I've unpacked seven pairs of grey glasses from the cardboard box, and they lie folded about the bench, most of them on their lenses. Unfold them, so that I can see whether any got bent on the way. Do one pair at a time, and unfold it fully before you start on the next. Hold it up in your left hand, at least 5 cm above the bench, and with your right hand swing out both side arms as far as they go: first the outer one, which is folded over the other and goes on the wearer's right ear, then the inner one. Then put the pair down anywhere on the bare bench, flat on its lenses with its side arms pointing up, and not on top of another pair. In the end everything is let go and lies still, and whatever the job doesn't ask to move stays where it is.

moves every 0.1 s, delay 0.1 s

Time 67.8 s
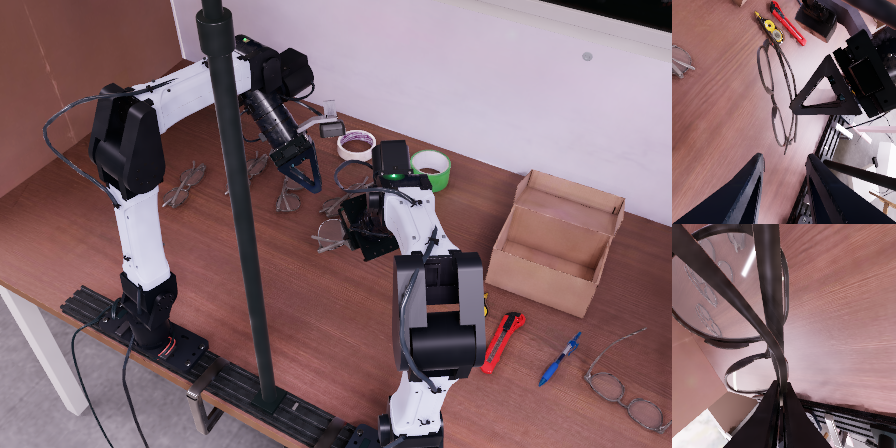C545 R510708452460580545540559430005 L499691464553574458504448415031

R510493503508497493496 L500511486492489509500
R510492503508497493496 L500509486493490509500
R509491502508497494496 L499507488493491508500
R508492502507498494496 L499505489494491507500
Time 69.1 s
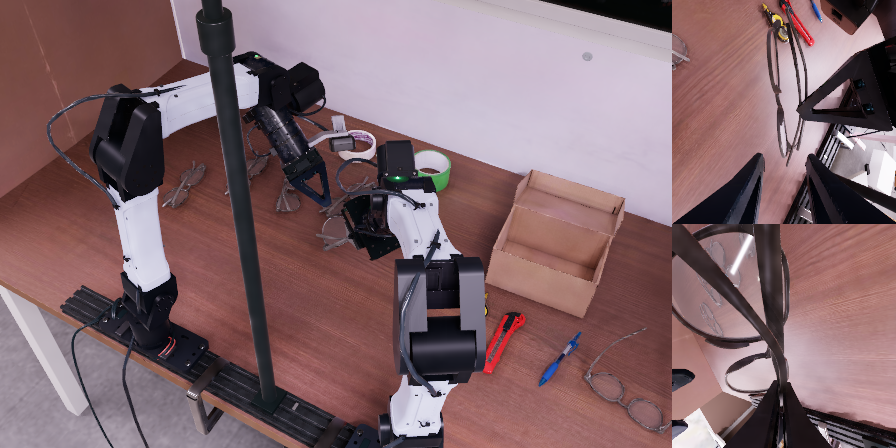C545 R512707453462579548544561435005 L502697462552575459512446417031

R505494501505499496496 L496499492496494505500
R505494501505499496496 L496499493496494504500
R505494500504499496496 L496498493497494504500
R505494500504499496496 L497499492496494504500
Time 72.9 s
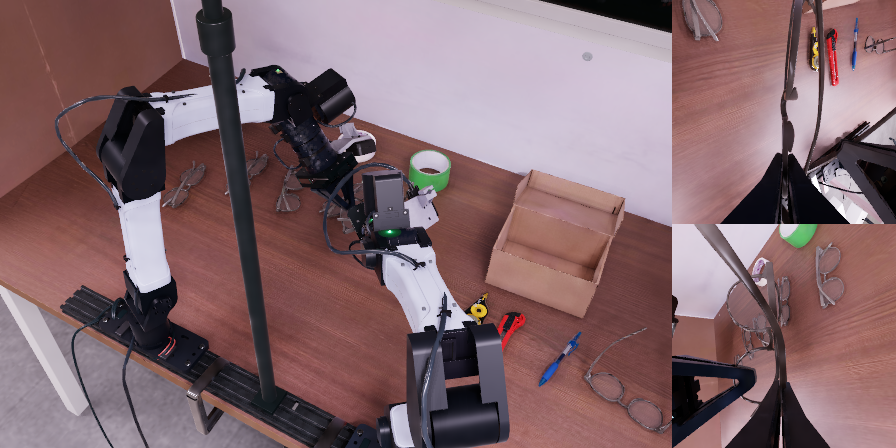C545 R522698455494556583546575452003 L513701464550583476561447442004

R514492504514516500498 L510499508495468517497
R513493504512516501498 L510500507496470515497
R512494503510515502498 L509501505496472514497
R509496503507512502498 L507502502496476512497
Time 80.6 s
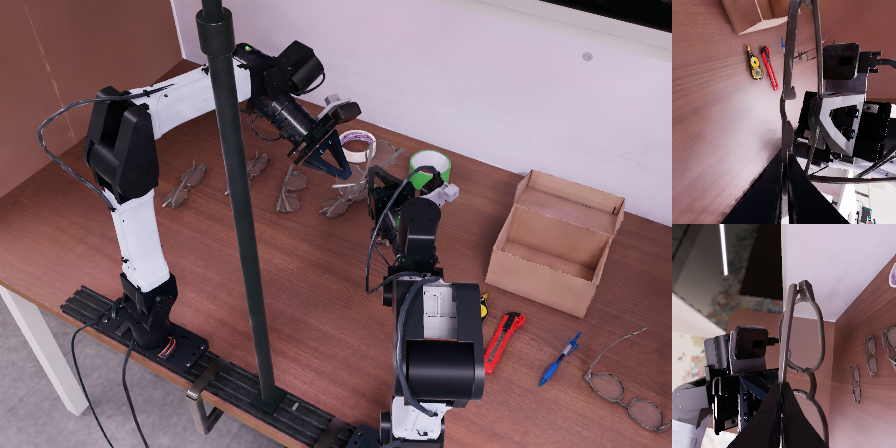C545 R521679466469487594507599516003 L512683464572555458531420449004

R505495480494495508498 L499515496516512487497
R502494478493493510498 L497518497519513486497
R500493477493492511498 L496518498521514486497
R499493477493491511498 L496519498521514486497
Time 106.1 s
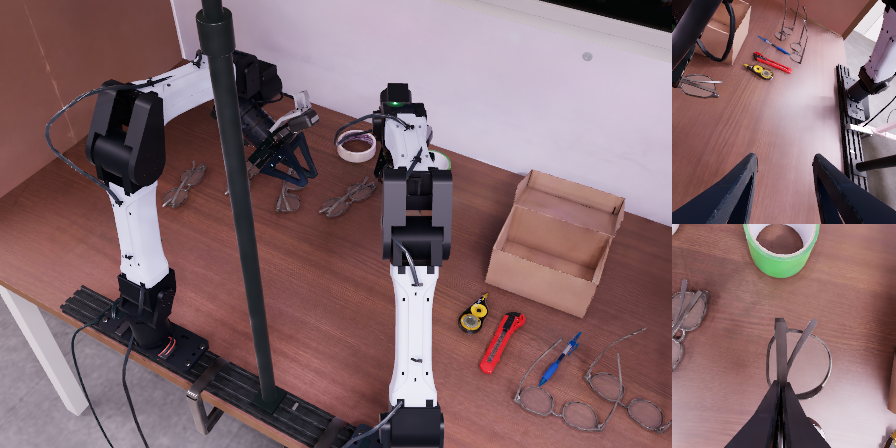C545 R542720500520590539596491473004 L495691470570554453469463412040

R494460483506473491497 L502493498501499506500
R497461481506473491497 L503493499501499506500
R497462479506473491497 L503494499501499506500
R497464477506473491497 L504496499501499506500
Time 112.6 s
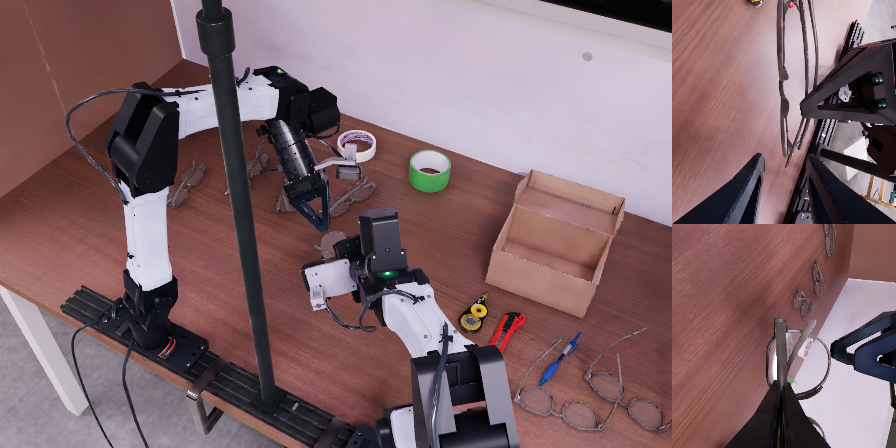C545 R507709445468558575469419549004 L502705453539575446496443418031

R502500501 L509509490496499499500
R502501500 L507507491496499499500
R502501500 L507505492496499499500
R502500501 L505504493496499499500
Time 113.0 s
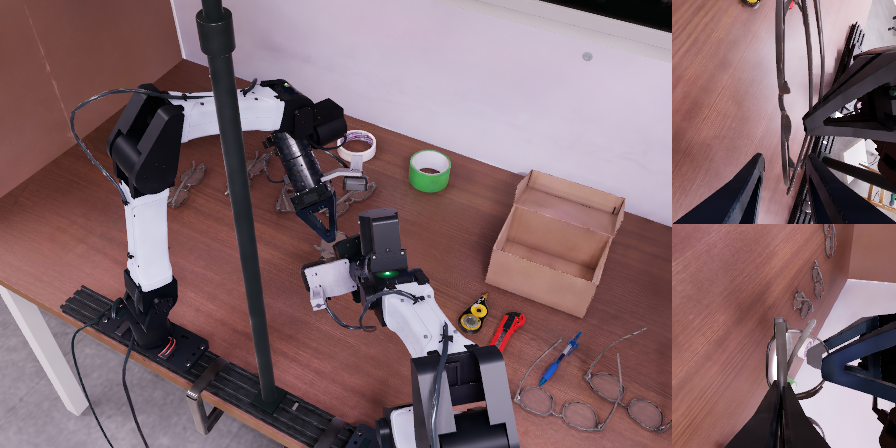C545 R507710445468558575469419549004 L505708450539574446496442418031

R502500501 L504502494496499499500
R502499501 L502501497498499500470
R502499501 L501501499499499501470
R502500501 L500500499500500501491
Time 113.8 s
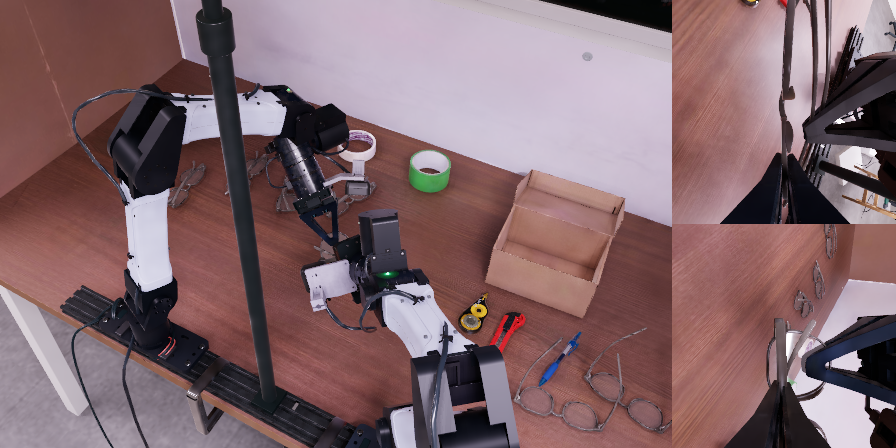C545 R507710445468558575468419549004 L506709449540573445498441420004

R506495504502507497500 L503500504499496502497
R507489506504511493500 L506501509498490506497
R507484509506513490500 L508501514496485509497
R510484510506515488500 L510503515495481512497
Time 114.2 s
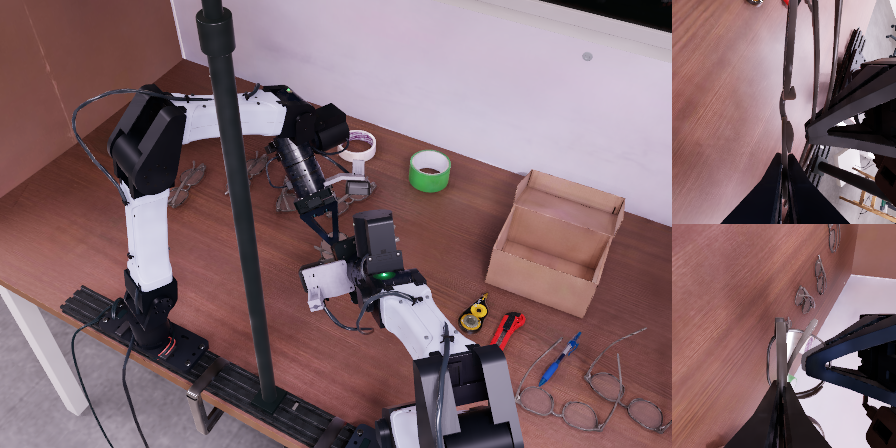C545 R507710445475559577466420550004 L506710450540574446504440420004

R512485511506516487500 L512505516493479514497
R512484512507516486500 L514506515493478515497
R512483512508516486500 L514506515493477516497
R512481512509515486490 L514505515493477515497
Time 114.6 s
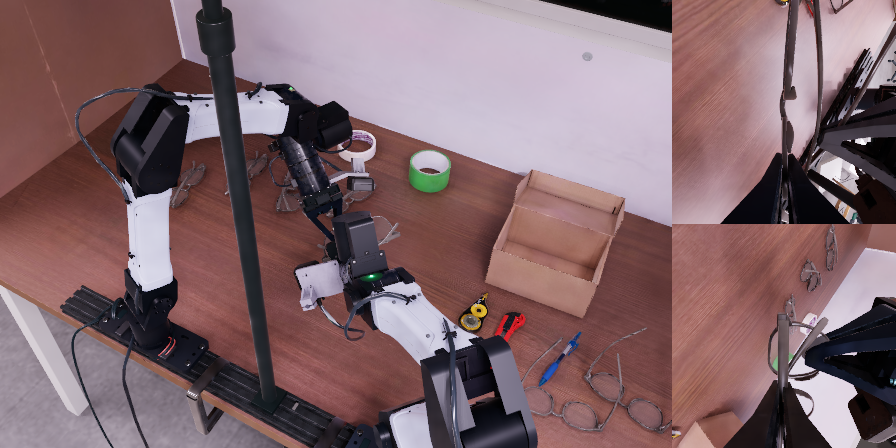C545 R510709446493558581462423551004 L507711453539577449528438427004

R512480513509515486496 L514503515493478514497
R513483512509514485500 L513503514493478515497
R513484512509514484500 L512504512492478515497
R514488510508514483500 L512504512492478515497
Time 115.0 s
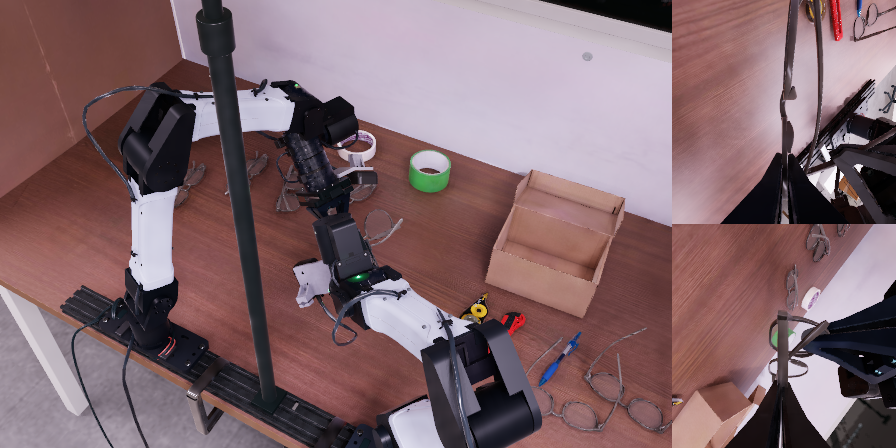C545 R513708448511552585458425551004 L510711458539580454550440438004

R515492509507513482497 L512505510492479515497
R516495508506513482497 L513505510491479515497
R517498506506513482497 L513506509491479515497
R516500505505512483497 L512507506491481514497
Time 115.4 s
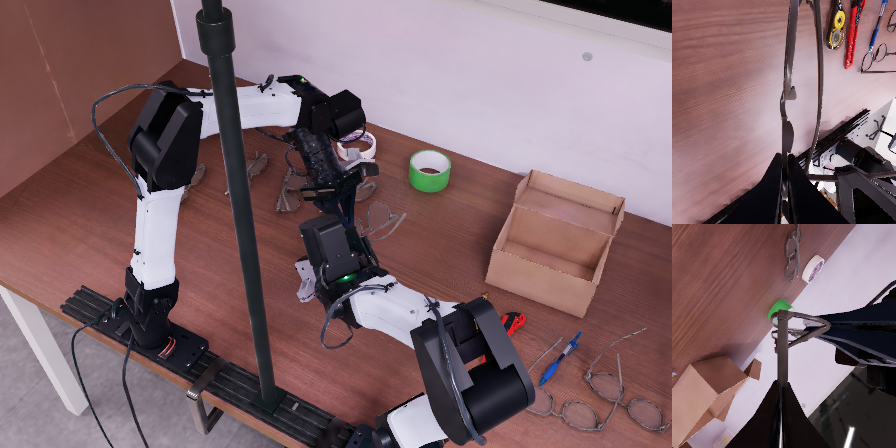C545 R517706451528542586455427551004 L513712463539583459569445453004

R516500504504512484497 L511507504491483513497
R514499502502510484497 L509507502490482513497
R512500501500508484497 L508508501489482513497
R508499499499505487521 L504505498491485511497
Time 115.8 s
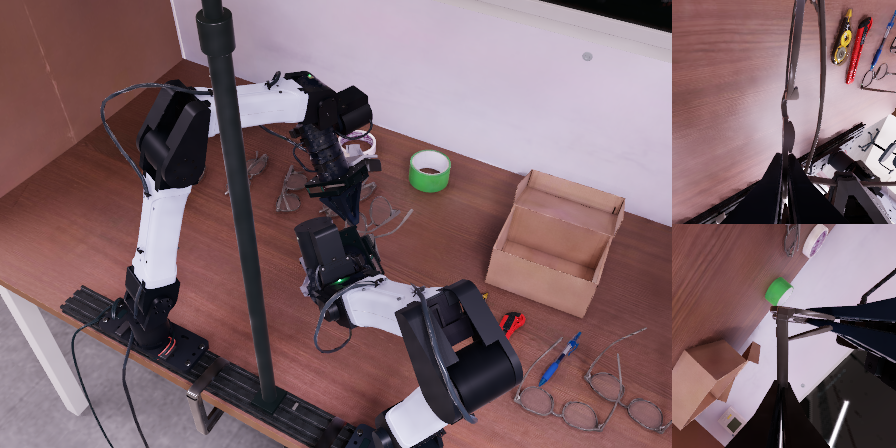C545 R520706453538535586455426550004 L515712465538584460575447459004

R505497499499502490521 L502502496493488508497
R503497499499501493514 L502501498496492505497
R504497499500502495500 L501501501498495503497
R503495496501504497500 L503504503498497503497
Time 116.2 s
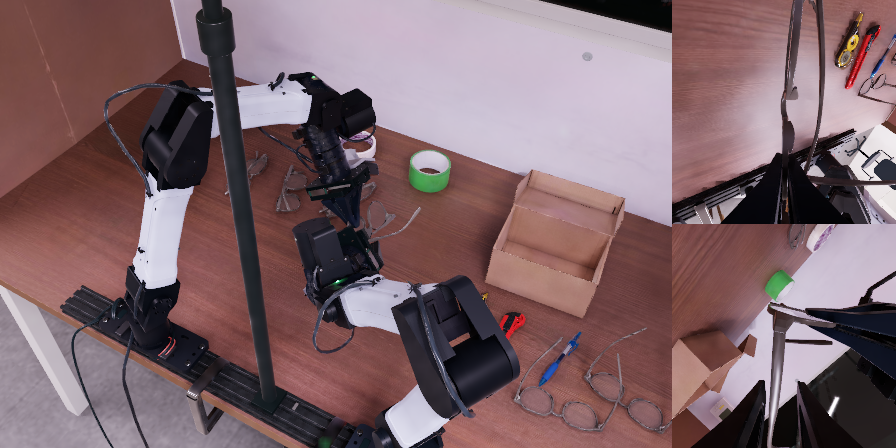C545 R520706453539534585450430551023 L515712463536584459581450469004

R502492493502505499500 L504507505498498503497
R500493486502504501500 L505502509498498499497
R498492482503504504500 L506496513499498495497
R503500490502502511500 L505485517500499491497
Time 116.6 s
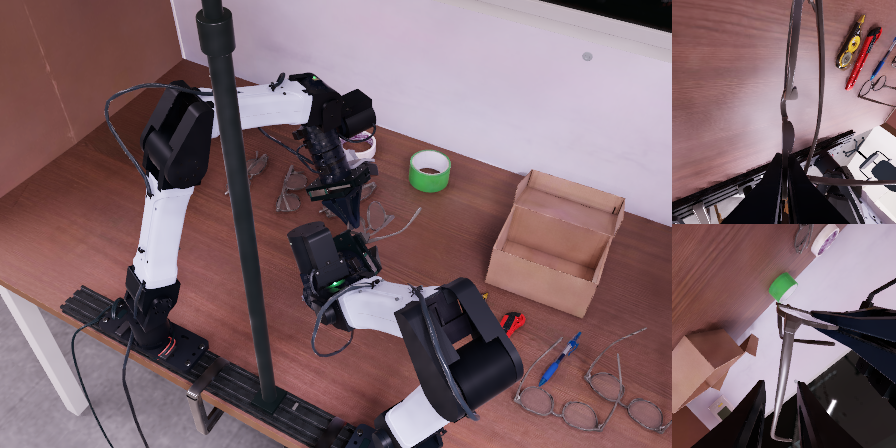C545 R518706449539536585448432552023 L515712463536584459582450470004

R509510500501500517500 L503476522501499487497
R511518507500497520500 L502473523502499485497
R511520510500494521500 L501472520503500484497
R507516512501492521500 L500473515503501484497
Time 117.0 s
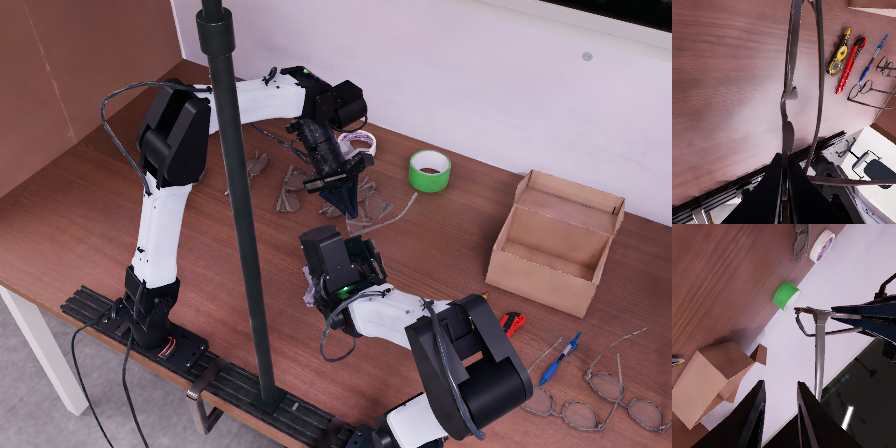C545 R522710450531541586460424551023 L514709469544580460577443472004

R505512512502490521500 L497476510502502485497
R504506512505489520500 L496477505501504485497
R504502511507489519500 L495478501501505485497
R504495510509488518511 L496476496502506485497
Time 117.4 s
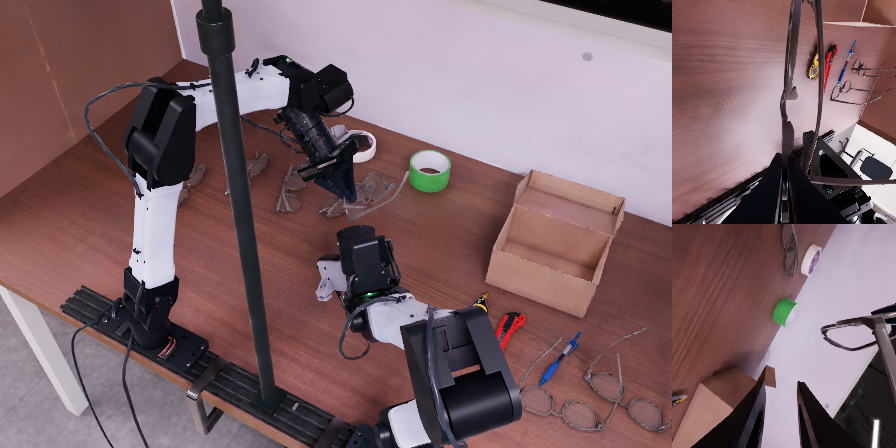C545 R525712453518541589472415545023 L514703471553575461570435470004

R505489509511488517511 L496474492502507484497
R503483508513487516505 L497474488502508484497
R501479507514485515500 L497475487502509483497
R499478505513484513500 L497478489502508484497
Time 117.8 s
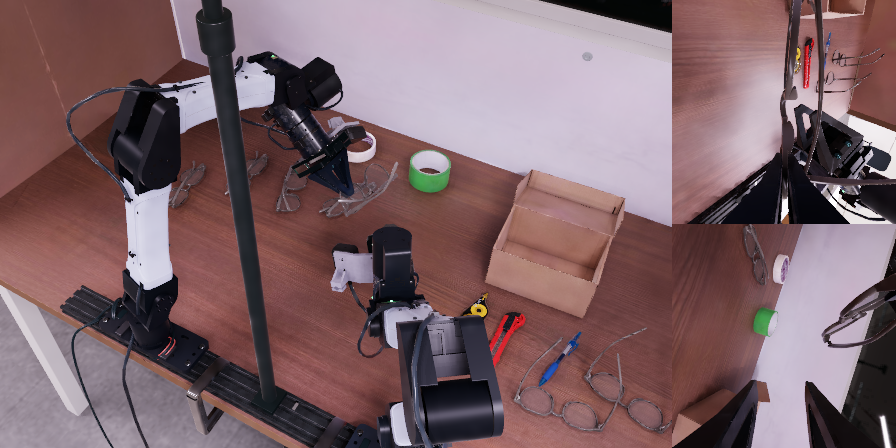C545 R528706457501527596484405526034 L512696467561568459557427462004

R497479503512483512500 L498479490502508484497
R494478501511481510500 L498481493502507484497
R493477499510480509500 L498481495502507484497
R492474498510480506500 L498483496502506486497
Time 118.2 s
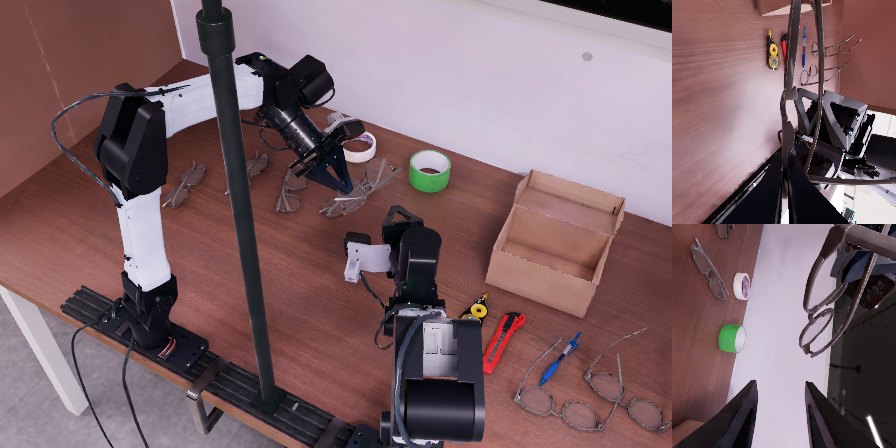C545 R529696458484509598490401508034 L512691464566561456543421457004

R491472498510482504500 L499485497502506487497
R492472499509484503500 L499487497501505488497
R495478501507489502500 L499490499500503491497
R496477505506490501500 L498491500500502493497
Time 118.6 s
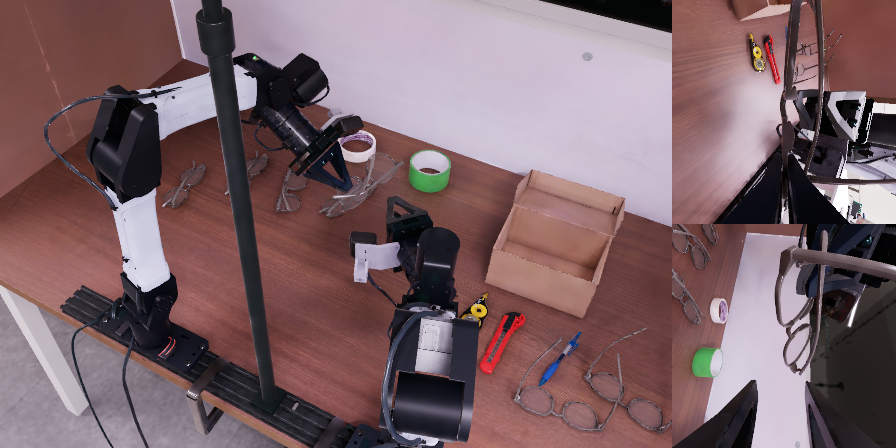C545 R526689456468499595492400497034 L512688462570555454534418453004

R497477507506491501500 L498491501501502493497
R498476508507492500500 L498491502501502493497
R499480507505494500500 L498492502501501494497
R499486507503497501500 L499493502501501495497
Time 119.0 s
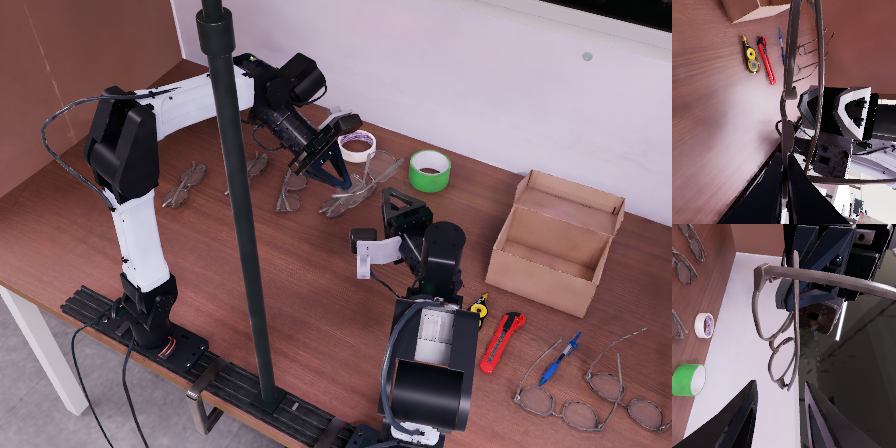C545 R524685456459495591492401491034 L512687462571553454531418452004

R499488509 L499494502500500496497
R499491510501500501500 L499495502500500496497
R498491511 L499495502500500497497
R497490511 L498495502
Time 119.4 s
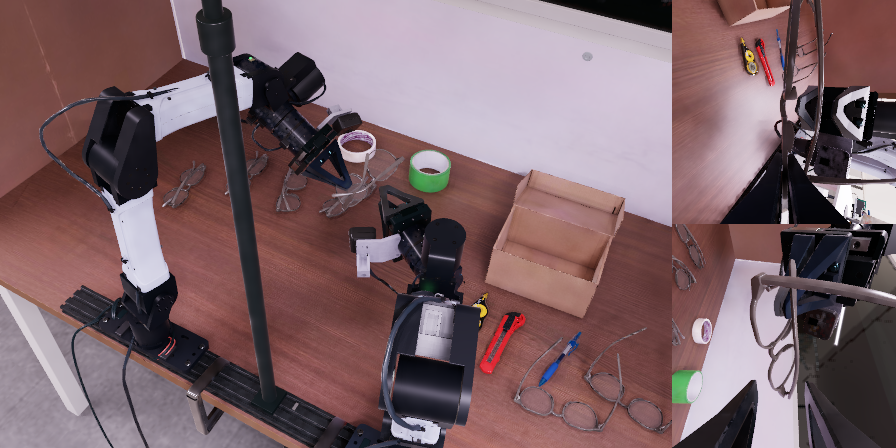C545 R522684457456495590493401490034 L512686462571553454529418451004

R499492510 L499495503
R503491509 L499495503
R505491509501503501500 L499495503
R505491509501503501500 L499495503500500497497
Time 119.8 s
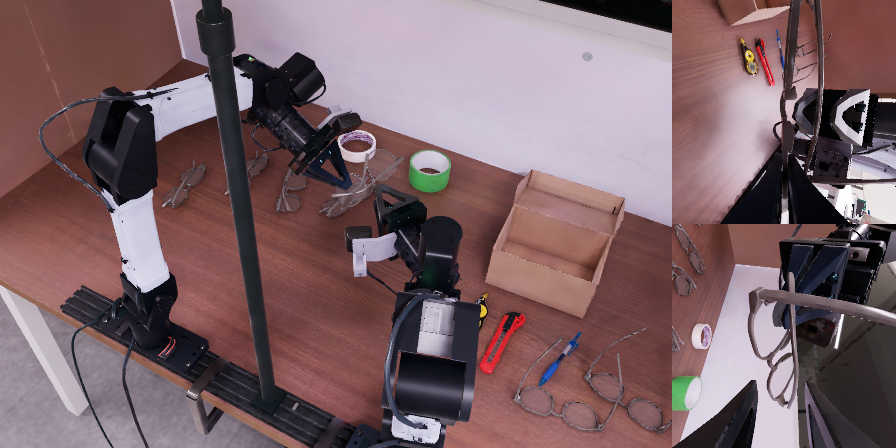C545 R521684457455495589493401491034 L512686462572553454529418451004

R505491509501503501500 L499495503
R505491508501503501500 L499495502
R505491508501503501500 L499495501
R504494507 L499495502
R503496506 L499496502
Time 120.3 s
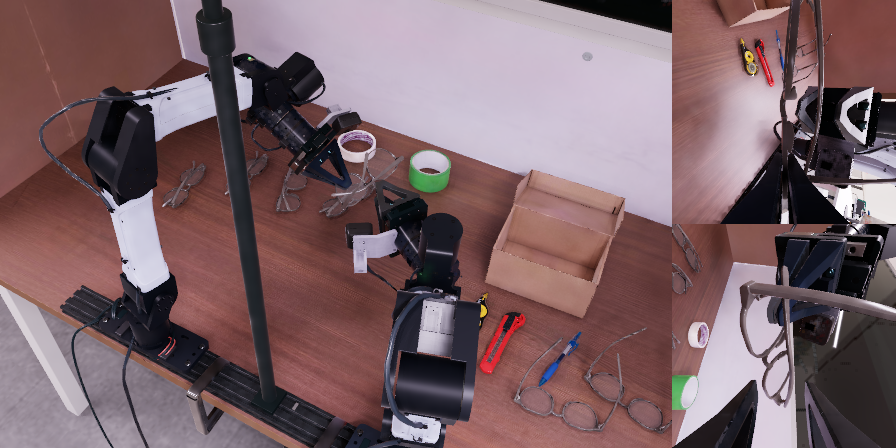C545 R521683458456494589493401490034 L512686462572552454529418451004

R503495505 L499496502
R503495505 L499496502
R503495505 L499496502
R503495505 L499496501
R503495505 L499496501
R503495505 L499496501
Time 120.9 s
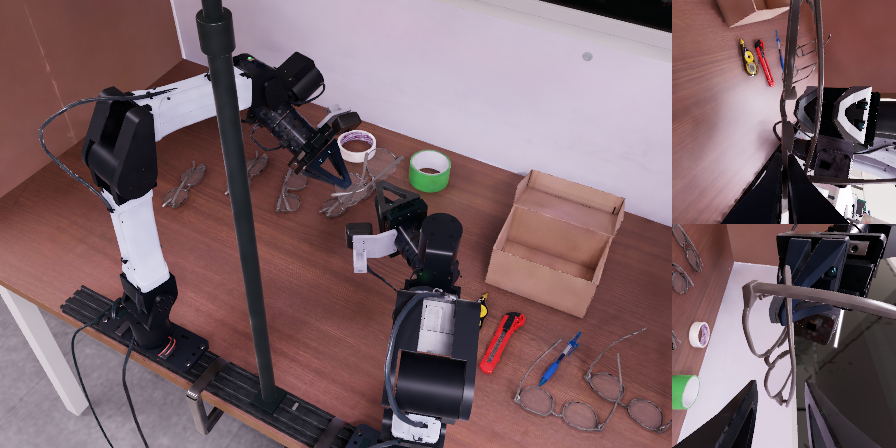C545 R521684459456494590493401490034 L512686462572552454529418451004

R503495504 L499496502
R502497503 L499496502
R501499501 L499497501
L500497501
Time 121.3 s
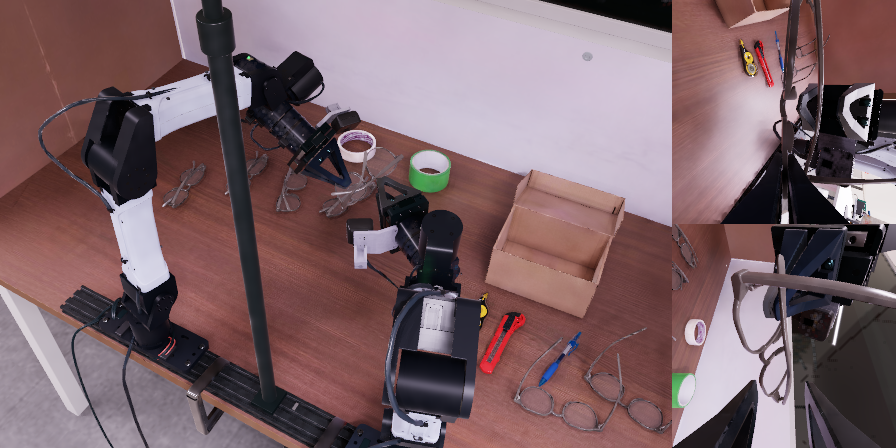C545 R522682459457494590493401490034 L511686462572552454528418451004

L500497501
L500497501
L500497501
L500497501
L500498501
L500498501
hold
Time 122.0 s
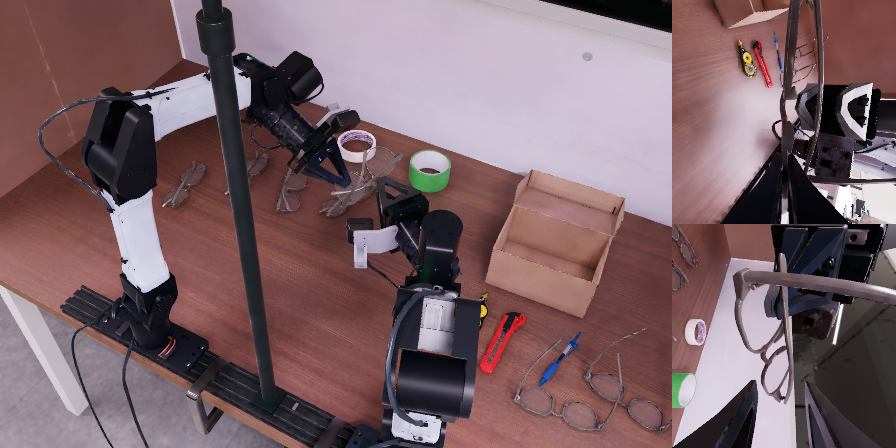C545 R522682459457494590493401490034 L511685462573551454528417451004

hold
R498498503501500499500
R496496506502500499500 L501500500
R493494509503500498500 L501500500
R493492511504500497500
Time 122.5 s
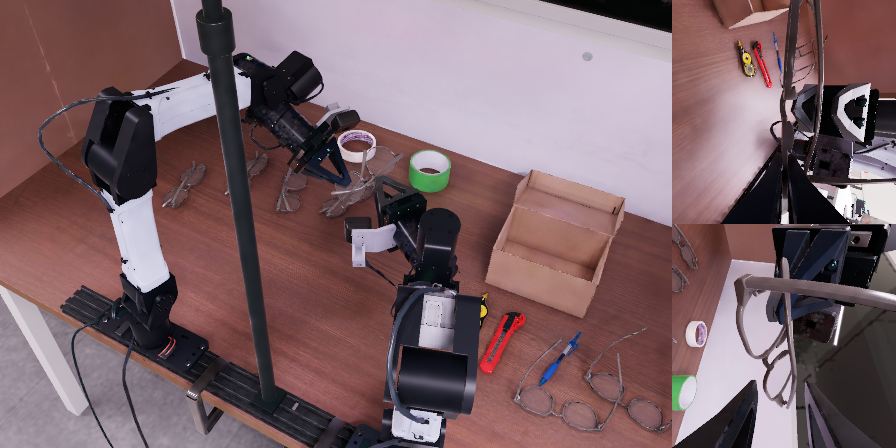C545 R520683461456494590494401491034 L512685462573551454527417451004

R493490511505500497500
R494490510505501497500
R495492507504501498500
R497493506504501498500
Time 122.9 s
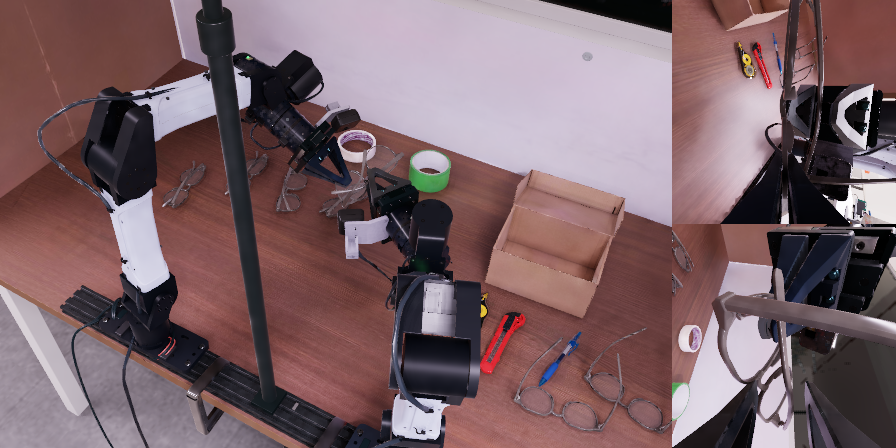C545 R518681464456493589493401489034 L512685462573551454527417451004

R498494503503500499466
R499495501502500500466
R498491499503499500483 L500502498
R499497498 L502498496498502499497
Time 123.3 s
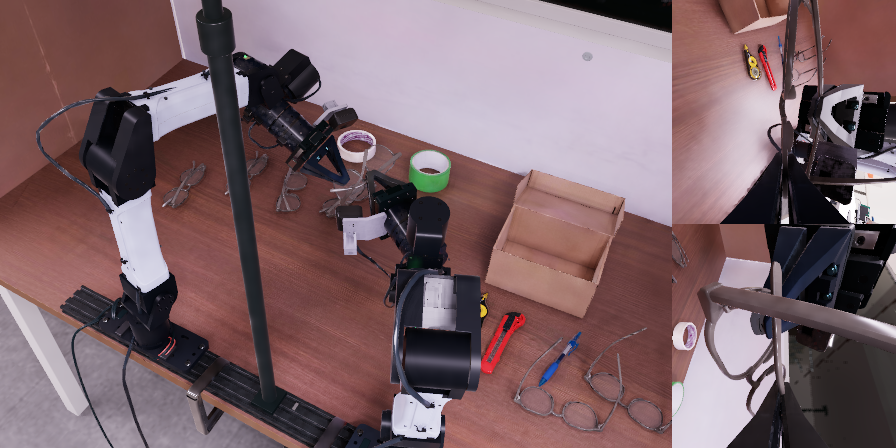C545 R518681465457492590492401487003 L511685464573553457529418450004

R499497498 L502498496
R499497498 L502498496
R499493496500498502498 L501505498499504499497
R499489493500496504498 L499512499499506499497
R498488491497494507498 L497518503504510496497
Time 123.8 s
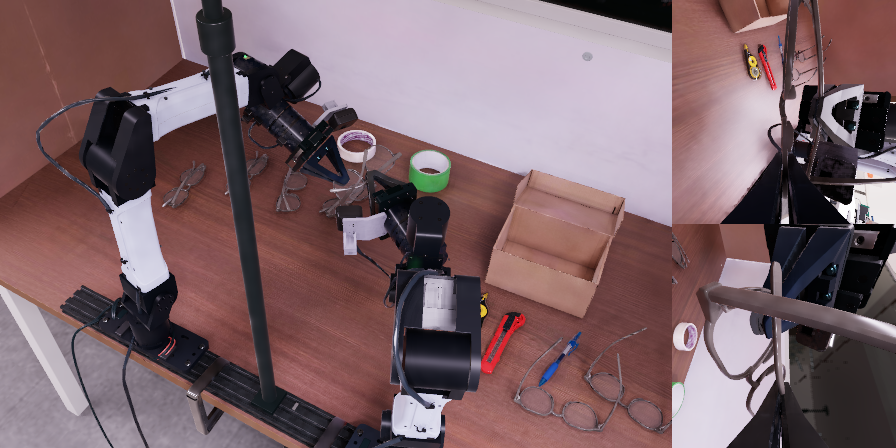C545 R518681465456492590493401488003 L510686464573553456529419449004

R498487491495493509498 L496523505509513493497
R497485490494491511498 L496524507512515490497
R495484489494490512498 L495524508515516489497
R495484488494490513498 L494525509516517489497
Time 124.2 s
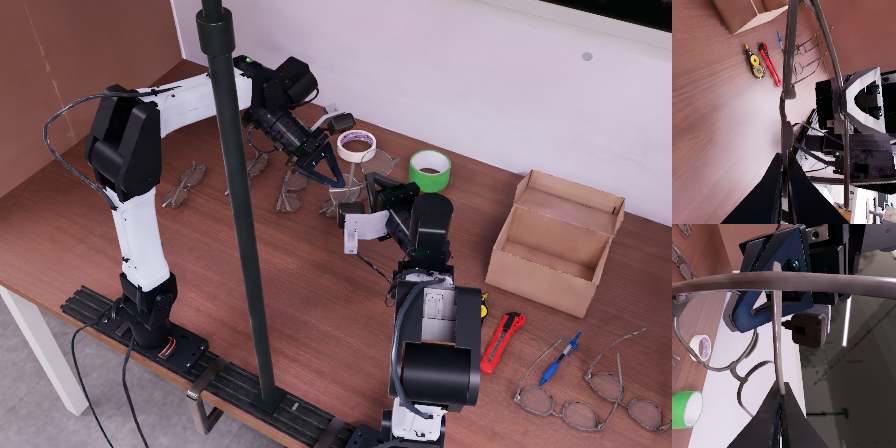C545 R517680463453497588504400498003 L509691465572552454516423438004

R494485487494489513498 L494525509516517489497
R494486487494489513498 L494525510517517490497
R493487487494488513498 L494526511517517490497
R493489488494488513498 L494526512518517490497
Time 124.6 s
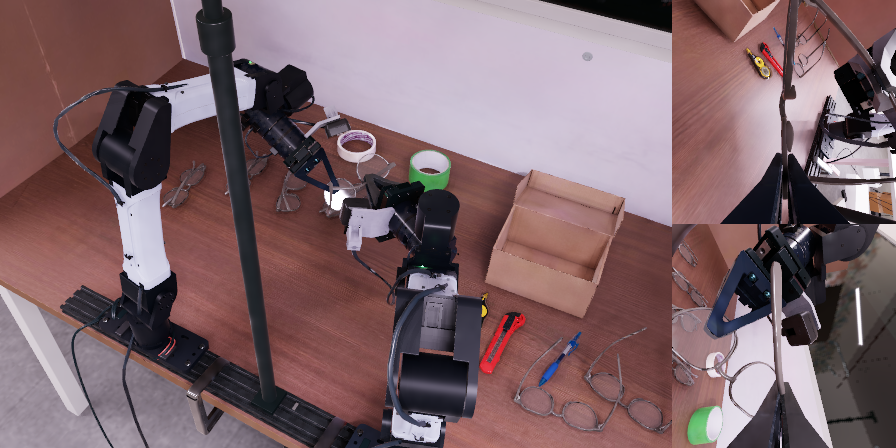C545 R517679461447498585517402508003 L506696468570553452498434425004

R493492488494487513498 L494525513518516490497
R494492490496490509498 L496519509514512493497
R493496490495489510498 L497518509514512493497
R493500491494489510498 L496518509514512493497
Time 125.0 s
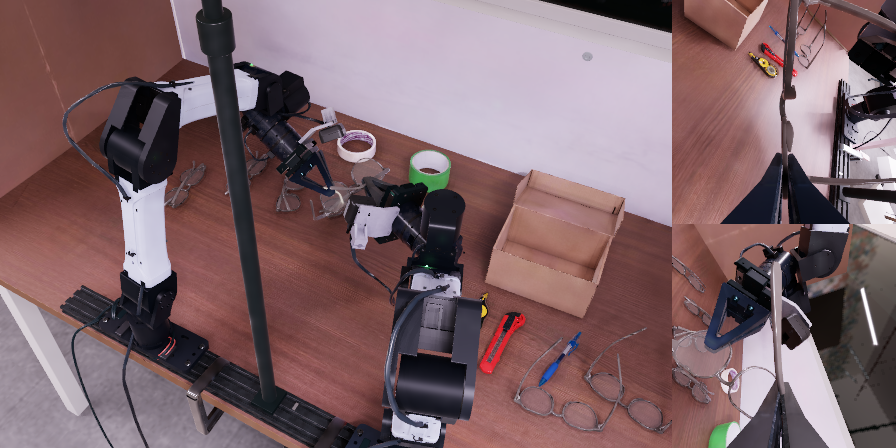C545 R516678459441497581526405516002 L505699471570553452483448417004

R494503492494490510498 L497517508512511495497
R494504492493490509498 L497516507511511495497
R493504491493490509499 L498515507512511494497
R493504492494491508498 L499513507512510495497
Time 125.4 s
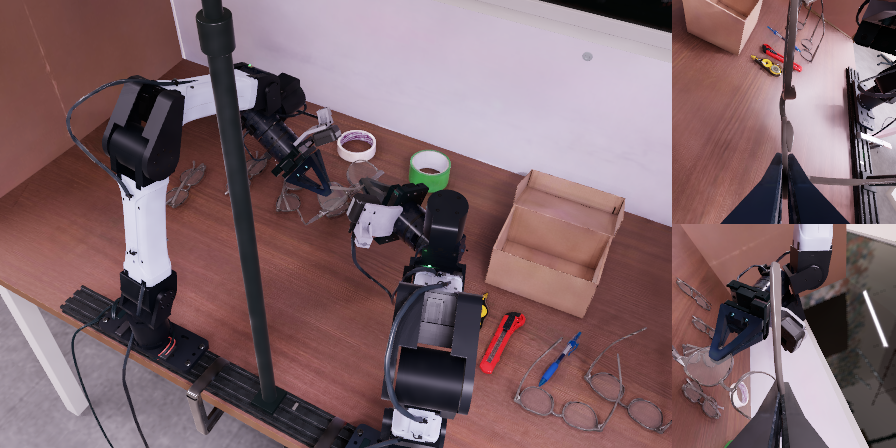C545 R514678457435496576533408523002 L503702473569554452472459413004

R495504493495492507498 L499511506510508496497
R497503495496496504498 L501508502506505498497
R498502496497498502498 L502506500504504500497
R499501496 L502505499503503500497
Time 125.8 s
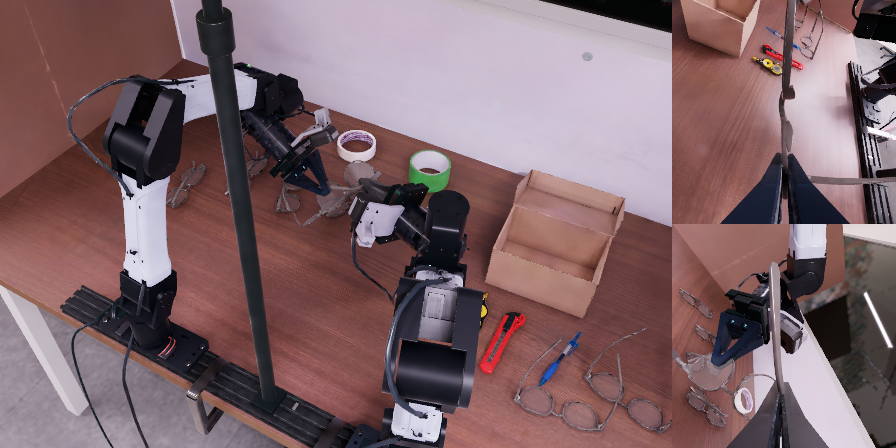C545 R514677458434494575535409524003 L503702474570554452470462413004

R499501496 L502505499503503500497
R499501497 L502505500503503500497
R499501497 L502505500503503500497
R499501497 L502505500503503500497
R499501496 L502505500503503500497
R499502496 L502505500503503500497
R499502497 L502505500503503500497
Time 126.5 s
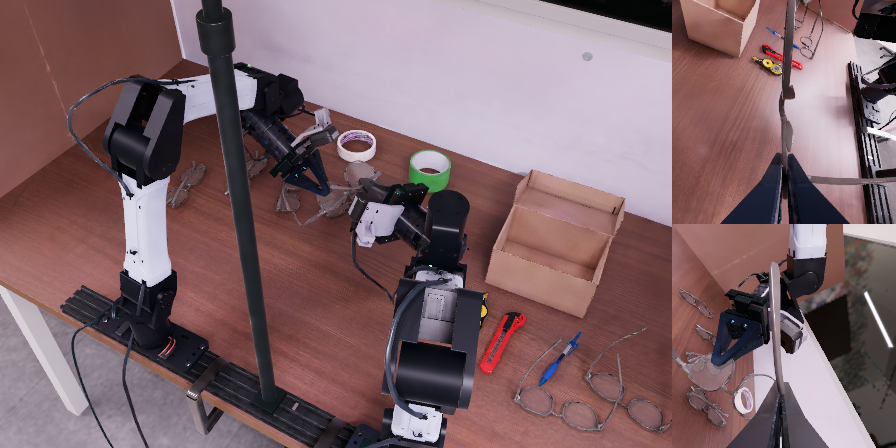C545 R514677457434495575535409524003 L503702474570554452470462413004

R498502497 L502505500503503500497
R499502497 L502505500503503500497
R498501497 L502504500503503500497
R498500496 L501503500503503500497
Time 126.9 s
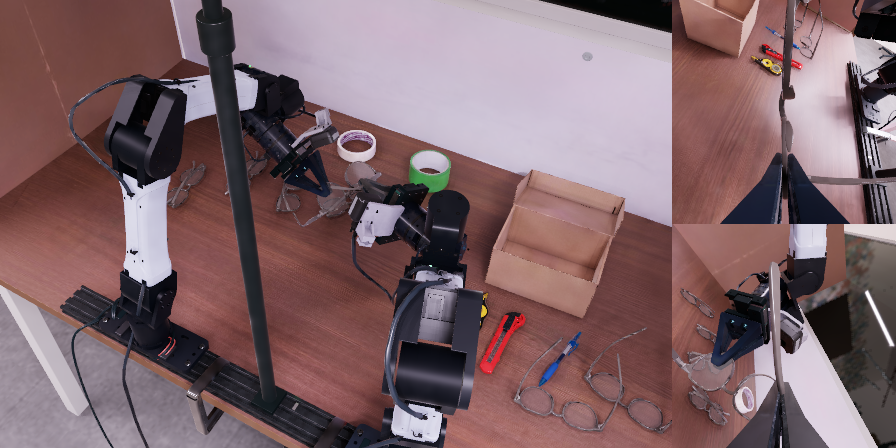C545 R514678458434495575535410525003 L503703474569553452470461413004

R498500496 L501502500504503500497
R498499496 L501501500504502500497
R498499496 L501501500504502500497
R498499496 L500501500504502500497
R498499497500498501498 L501500500503501500537
R499498498500499500498 L501499501502501499537
